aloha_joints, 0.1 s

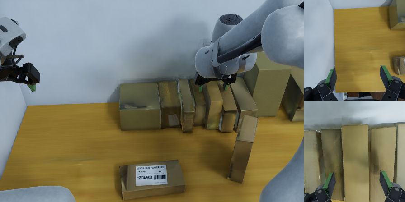R joints 4 18 2 -122 -6 154 12, 635 -234 132, 26 0 -97, 0 -100 0, 88. L joints 6 -62 6 -161 1 126 10, 350 367 381, 46 0 -89, 2 -100 1, 88. Camera -330 53 892, 77 -4 -64, -6 -100 0
[0.101, -1.074, 0.112, -2.803, 0.016, 2.195, 0.168, 1.00, 0.078, 0.319, 0.040, -2.128, -0.099, 2.695, 0.212, 1.00]

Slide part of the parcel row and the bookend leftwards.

[0.101, -1.074, 0.112, -2.803, 0.016, 2.195, 0.168, 1.00, 0.079, 0.319, 0.038, -2.128, -0.099, 2.695, 0.212, 0.95]
